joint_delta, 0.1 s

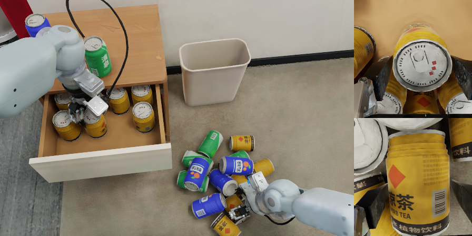R joints -30 33 -55 84 84 -28 7, 335 -265 25, 13 26 -96, 28 -94 -21, 75. L joints 133 73 -68 -62 -32 -19 62, 602 166 377, 0 0 -100, -68 74 0, 66. Camera 86 1 1193, 50 -9 -86, -17 -98 0

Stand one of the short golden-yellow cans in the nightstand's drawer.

R506505494493502502498458 L501499500500501501500514
